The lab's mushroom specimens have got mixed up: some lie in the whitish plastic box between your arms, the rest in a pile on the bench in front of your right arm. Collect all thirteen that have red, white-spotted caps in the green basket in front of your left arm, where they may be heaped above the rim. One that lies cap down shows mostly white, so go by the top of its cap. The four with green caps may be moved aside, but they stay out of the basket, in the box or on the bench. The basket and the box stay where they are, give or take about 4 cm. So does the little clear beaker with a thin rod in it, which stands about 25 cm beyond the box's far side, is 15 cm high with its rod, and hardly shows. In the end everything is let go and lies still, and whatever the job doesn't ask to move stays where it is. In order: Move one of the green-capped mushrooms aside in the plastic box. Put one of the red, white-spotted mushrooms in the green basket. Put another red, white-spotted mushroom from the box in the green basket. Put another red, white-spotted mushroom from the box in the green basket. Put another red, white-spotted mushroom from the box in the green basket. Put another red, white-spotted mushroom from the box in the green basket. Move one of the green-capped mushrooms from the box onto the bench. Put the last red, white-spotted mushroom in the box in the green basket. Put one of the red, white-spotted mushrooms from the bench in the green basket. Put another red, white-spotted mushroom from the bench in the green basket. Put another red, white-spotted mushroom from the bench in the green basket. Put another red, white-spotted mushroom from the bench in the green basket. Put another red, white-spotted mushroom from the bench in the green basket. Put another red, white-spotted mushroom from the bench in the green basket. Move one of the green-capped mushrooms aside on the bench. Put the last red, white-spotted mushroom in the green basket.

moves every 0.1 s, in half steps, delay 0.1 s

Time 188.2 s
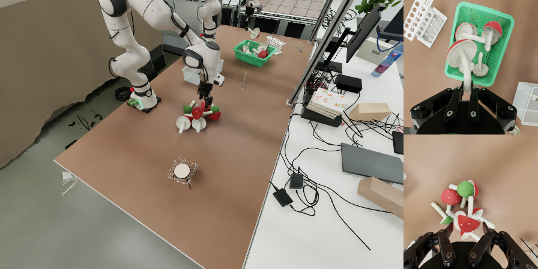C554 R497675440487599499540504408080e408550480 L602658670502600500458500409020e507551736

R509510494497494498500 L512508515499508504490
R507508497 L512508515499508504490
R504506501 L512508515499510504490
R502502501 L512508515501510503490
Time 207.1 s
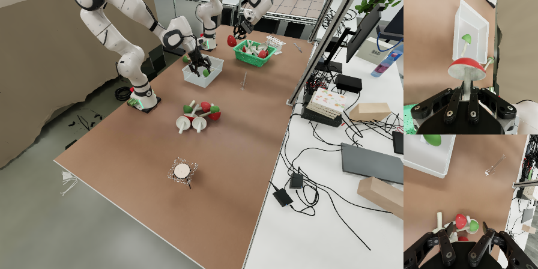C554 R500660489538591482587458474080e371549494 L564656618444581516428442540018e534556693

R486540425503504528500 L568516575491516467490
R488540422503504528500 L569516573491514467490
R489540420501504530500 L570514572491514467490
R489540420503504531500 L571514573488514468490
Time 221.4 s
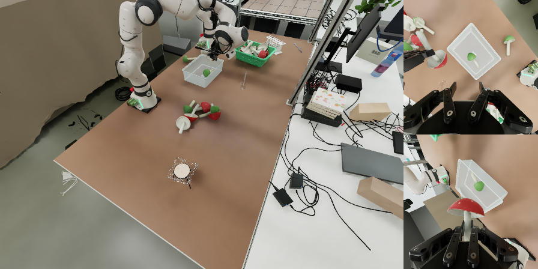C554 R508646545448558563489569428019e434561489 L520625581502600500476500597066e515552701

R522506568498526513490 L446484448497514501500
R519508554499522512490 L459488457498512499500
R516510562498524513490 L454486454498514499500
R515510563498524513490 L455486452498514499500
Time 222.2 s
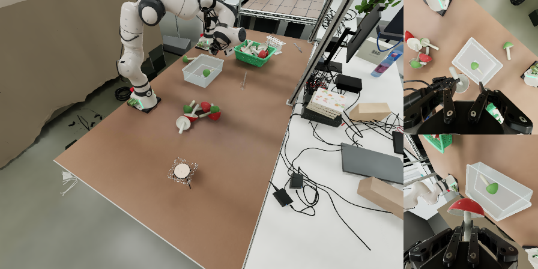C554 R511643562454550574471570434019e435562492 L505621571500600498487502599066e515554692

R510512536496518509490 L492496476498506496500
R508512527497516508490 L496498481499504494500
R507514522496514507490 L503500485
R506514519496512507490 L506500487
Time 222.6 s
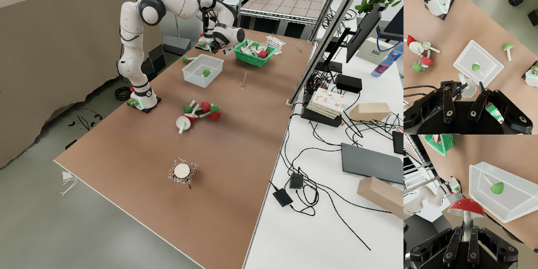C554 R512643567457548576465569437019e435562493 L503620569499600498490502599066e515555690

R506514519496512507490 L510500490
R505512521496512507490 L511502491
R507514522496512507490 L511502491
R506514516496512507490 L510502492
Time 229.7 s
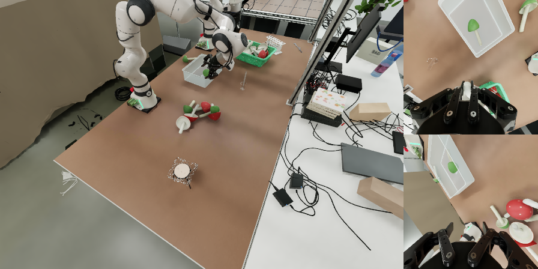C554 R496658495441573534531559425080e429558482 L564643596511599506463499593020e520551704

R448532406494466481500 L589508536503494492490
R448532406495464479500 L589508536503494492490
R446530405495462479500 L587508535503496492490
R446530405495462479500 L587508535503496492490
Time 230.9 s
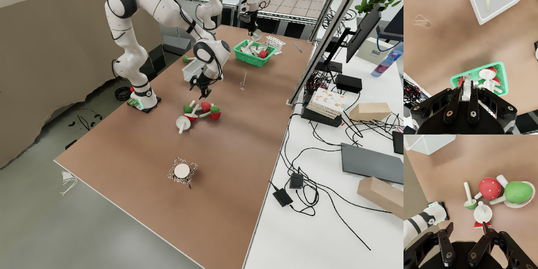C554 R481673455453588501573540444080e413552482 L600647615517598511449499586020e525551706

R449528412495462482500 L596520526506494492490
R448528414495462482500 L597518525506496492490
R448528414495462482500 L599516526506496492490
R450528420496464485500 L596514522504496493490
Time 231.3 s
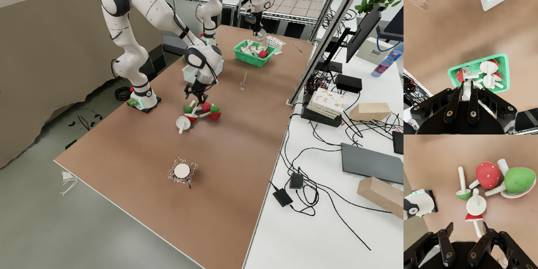C554 R476678442460591492583532454080e409550482 L612650622519597513445500583020e528552705

R458518440498470489500 L577510511506498495490
R465514452498474489500 L569508506506498495490
R470512458497476491500 L562506501506498495490
R472510459498476492500 L560506500503500495490
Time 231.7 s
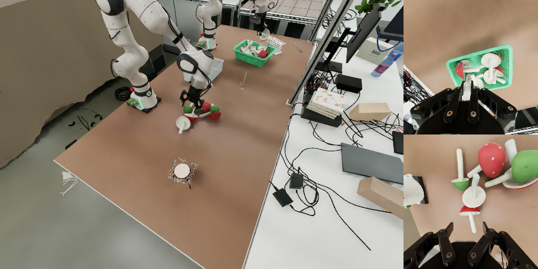C554 R472682433466593486589527462080e405549482 L620652626520597514442500581020e531552703

R473510465498478492500 L558504501503500495490
R476506471499480494500 L552504499505500496490
R477504477499482494500 L546502497505502496490
R479502481499484494500 L542502495505502496490
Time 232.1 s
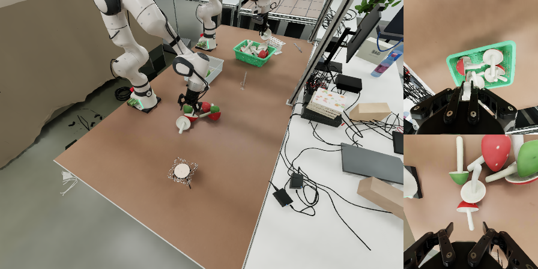C554 R470684428469594484591524467080e404549481 L625652628520597515440500580020e532553702

R482502480499484494500 L541502494505502496490
R480502479499484494500 L542502495505502496490
R480502479499484497500 L541504496505502496490
R480502484499486497500 L539502495505502496490
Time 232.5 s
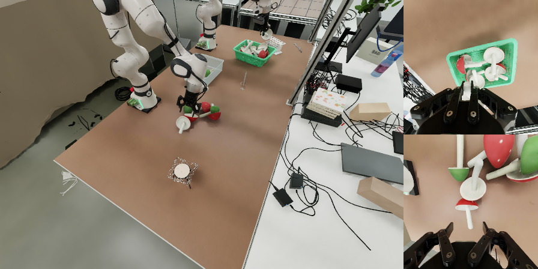C554 R469685426472594482593522470080e403549481 L627653629520597515439500579020e533553701

R483500489499486497500 L534502492505504496490
R487498494499488497500 L530500491505504496490
R488496497499488497500 L527500489505504496490
R488496497501490498500 L527500489502504497490
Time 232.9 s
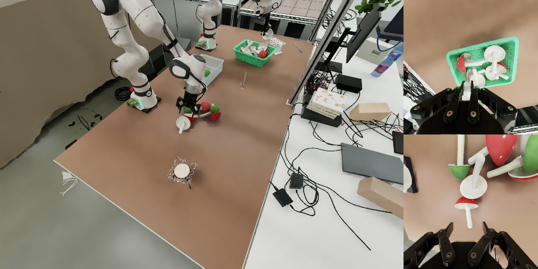C554 R469685425472594482593522471080e403549481 L628653629520597516439500579020e534553701

R488496497501490498500 L525500488502504497490
R488496497500492500500 L524500490504504498490
R491496499 L520502492
R494498501 L514502493
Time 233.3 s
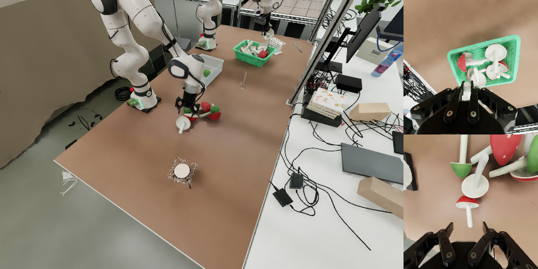C554 R467685424473594481594521474080e401548481 L630653628522596516440500580020e534554700

L506502495
hold
L494496501
L492496504
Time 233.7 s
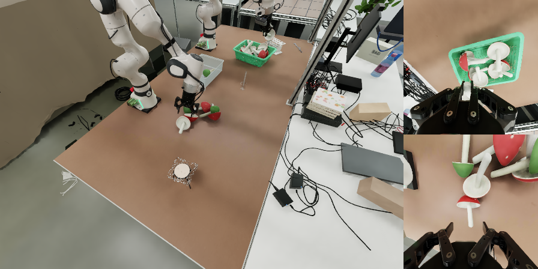C554 R467685425474594480595521475080e400548482 L632654627522596516441500580020e536555698

L494496505
L493496507
L493496507
L494496505
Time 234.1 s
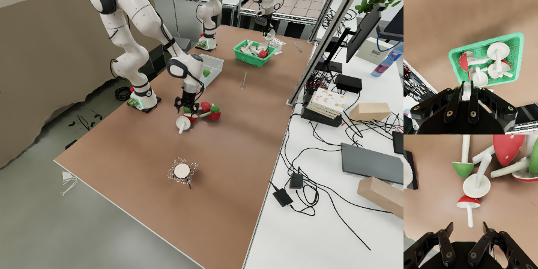C554 R467685425474594480595521475080e400548482 L632654627522596517440500580020e536555698

L495496504
L496496502
L496498502
hold
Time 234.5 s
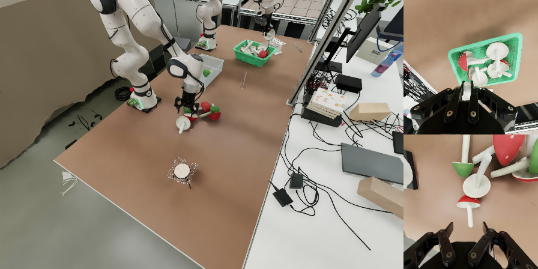C554 R467685425474594480595521475080e400548482 L631653627522596517440499580020e536555698

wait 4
R504500498
R504498498
R503498499
hold
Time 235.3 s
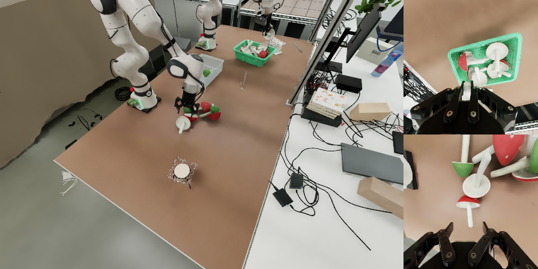C554 R467685424474594480595521475080e401548482 L631653628522596517440499580020e535555698

hold
hold
hold
R496512499504504498476 L508504496496492502490
R491524499505508496476 L514508493492486504490
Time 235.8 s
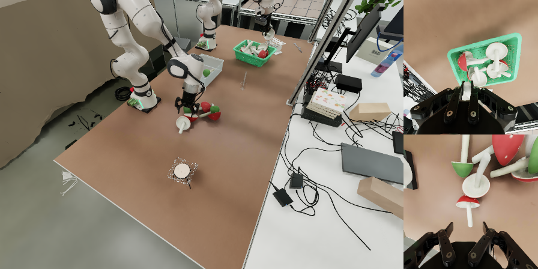C554 R467685424474594480594521475077e401549481 L631653628522596517440499580020e535554699

R487546498510512492479 L523516487487472508490
R483566500512516489489 L532522481482460512490
R480576501511512491500 L541526475480452515490
R476578500509508494500 L546530471480448515490
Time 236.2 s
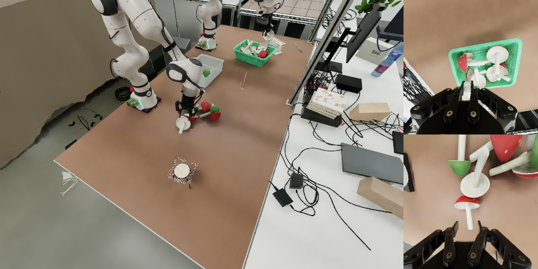C554 R465691423475596485594520471056e404549479 L632655628515598513430501572020e537555698

R478570500505504496500 L546532468480446515490
R483562500504504498500 L543530469482446516490
R484556499 L543530469482448516490
R483554496 L542532470484452516490
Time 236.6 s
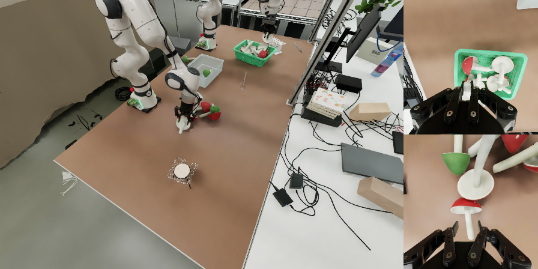C554 R463701423475596487593520470056e410552475 L637658626505600504415502553020e542558695

R483550493 L541548472489464512490
R483548493 L540564474494476508490
R486534495499502497460 L531568475498486503490
R490520500499502497460 L527568475499490502490
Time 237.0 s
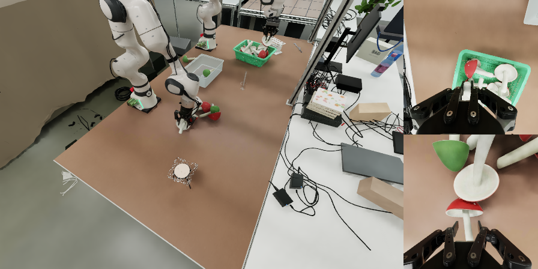C554 R461708422475596488593521470053e414554472 L640665625500600501410499543020e547561692

R493510500499502494460 L524562475497490501490
R494502501499502494460 L523554477496490499490
R494500501498502496466 L522538479497492498522
R492500502499502497476 L520526482497492498522
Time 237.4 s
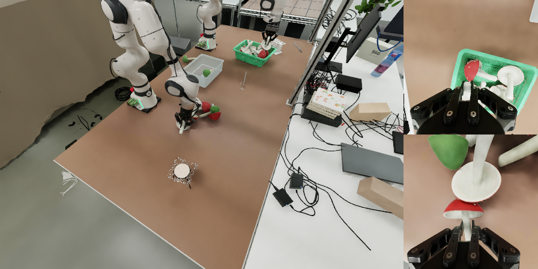C554 R461709421475596487593520470018e415554471 L640673624499600502410498543020e549563689

R493476503499502497482 L518516484497492498522
R494452505499502497482 L518510484497492498513
R496422507501500498482 L517488482497492498500
R496398509 L517468482497492498500
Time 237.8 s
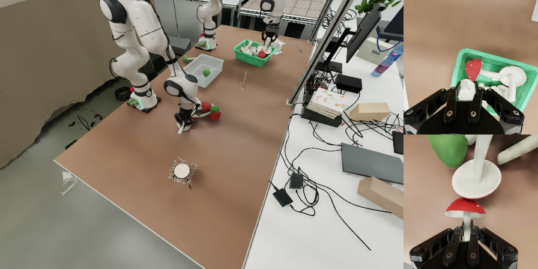C554 R461706420477596487593518469018e412553473 L641673624499600502409498542042e549563689

R496370517 L513440492497494498500
R496352524 L506418502497494501500
R497356532 L491420523498486506538
R502366540504496501490 L482430536497480512538
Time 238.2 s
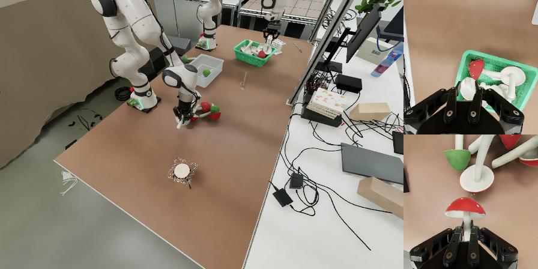C554 R461689420477596485593518468018e401549479 L643664623501600500409501541045e548562690

R504384544506496502490 L478448543497476515535
R505418539507496500490 L479468534495478514526
R506436538509496501490 L478476536495478514517
R506448533509496501490 L474480535495478514507
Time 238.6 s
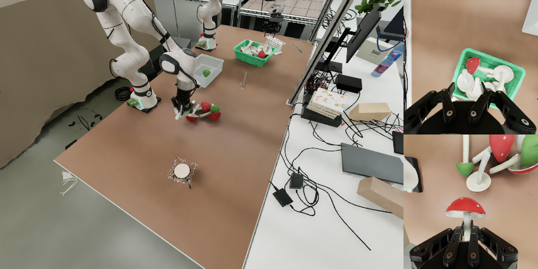C554 R462675423477596484593516467018e391547486 L641657629496600498406497533081e546559694

R508454534508496503490 L470480537498480513500
R509456533508496503490 L471480536497480512500
R510462531509496501490 L474482528498484511500
R508470527509496501490 L476484525498486511500
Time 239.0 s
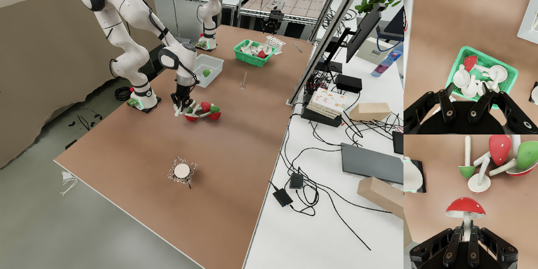C554 R462671424477596484593517467018e388547488 L639655634492600496404493526080e545558697

R508478524509496501490 L477488520498486511500
R506484523509496504490 L478490519497486508500
R506486523509496504490 L480490518497488508500
R508486524511496502490 L479488520497488508500
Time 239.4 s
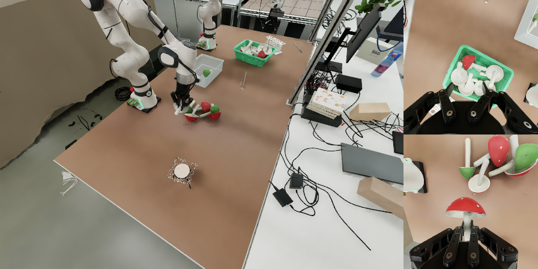C554 R462670425477596484593517467018e387547489 L638653636490599495403491522080e544557699

R509486523509496501490 L480490515497490508500
R509488518506496502490 L482492512497490508500
R504490512 L486496507498492506500
R501496506 L485498504498494506500
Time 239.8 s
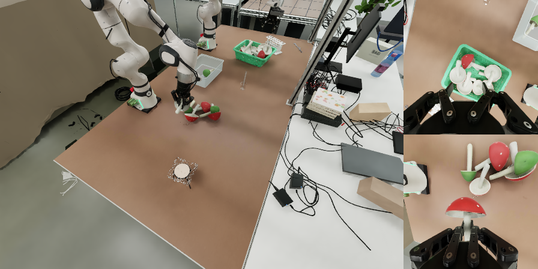C554 R463668427477596487593519469018e387547489 L637652638489599494403490520080e543557700

L486498503499494504500
L486498503499494504500
L491498503499496504500
L493498503
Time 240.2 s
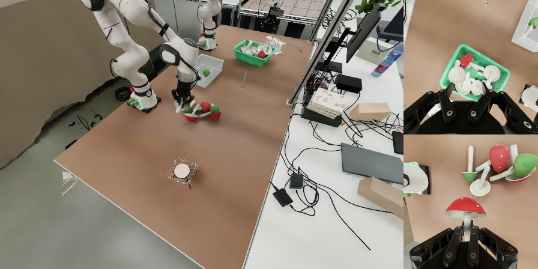C554 R463668428476596487593519469018e386547489 L636652638487599494402488518080e543556700

hold
hold
hold
hold
R505498513501498498490 L488498489502498501485
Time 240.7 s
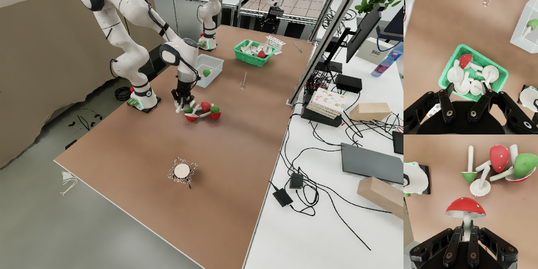C554 R463668428476596487593519469018e386547489 L636652638486599494402488518080e543556700

R511494530501494496490 L475494483501496503485
R521488555500490493490 L456486468504494505489
R528484577500486490490 L442480458504494505500
R529482592499484487490 L431476448505492506500
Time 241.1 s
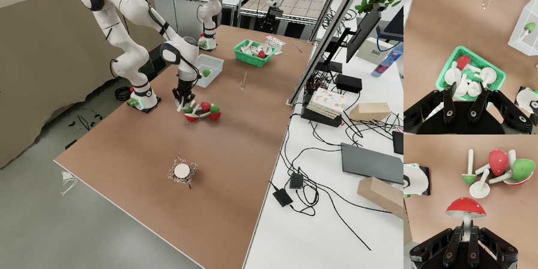C554 R466667432479597487595517473018e384547491 L630651635484599495402485515065e541556700

R529480597497484486490 L426476445505492506500
R527480596497484486490 L426476445505490506500
R528482594497484483490 L428478446504490508500
R528484594497486483490 L428478446504490508500
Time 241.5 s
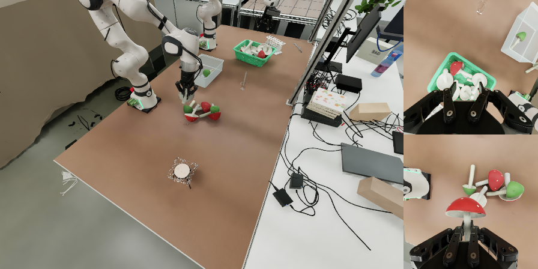C554 R471663446485598486598513482018e378548494 L619647626481598496402481510066e538555700

R529486592497486483490 L429478447504490508500
R532486592498488482490 L431476446505490506500
R533486590496488481490 L432476444505490506500
R535488591496488481490 L433474442505490506500
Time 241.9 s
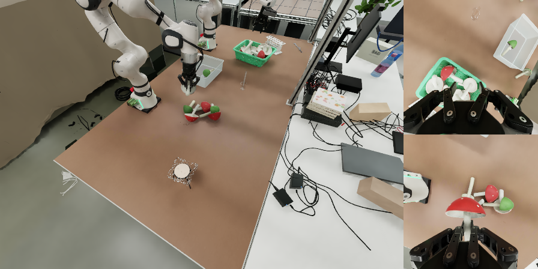C554 R475660460492599485599507491018e372549497 L607644619477597498403477505066e536554699

R535488591496488481490 L434474441505490506500
R534488593498490482490 L435474439504490508500
R534488593498490482490 L436474437504492508500
R535488591498490482490 L439474437507492507500
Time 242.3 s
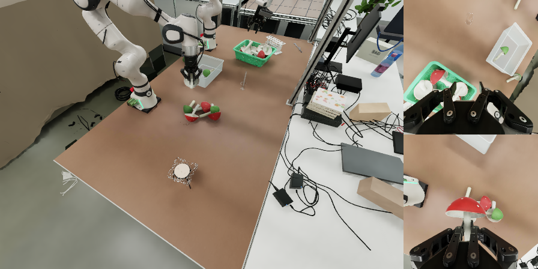C554 R480658473500599484600500500018e368550498 L595641611472596499404472499066e534554698

R535490591498490482490 L439476437507490507500
R535490591498488482490 L440478432507490507500
R535490591500488483490 L441480431505490506500
R535490591500490483490 L442484429505490506500
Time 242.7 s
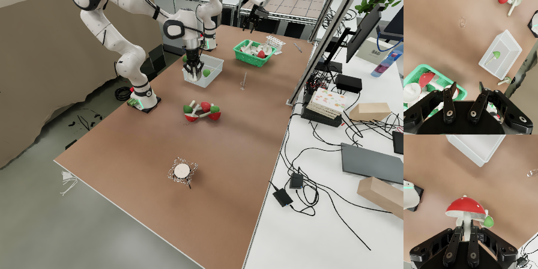C554 R485656487508598484599494508018e366550498 L583637603469595500405469494066e532554697

R537490591500490483490 L442484429506490509500
R539488592500490483490 L442486429506490509500
R542486594500488483490 L443486427506490509500
R543486597501488484490 L444486426507490507500
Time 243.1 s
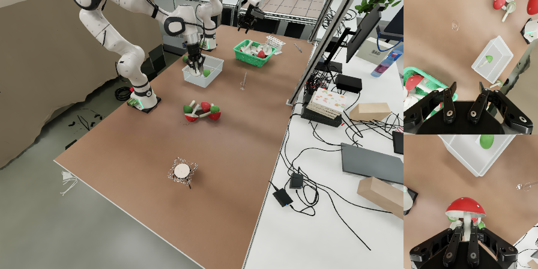C554 R489654499516597484598487516018e365550498 L571634595465594501407465488066e531555694

R545488598501488484490 L444486426507492507500
R546490599501490484490 L442488425507492507500
R548494600503490485490 L442488425506490509500
R548494600502488487490 L442488425506490509500
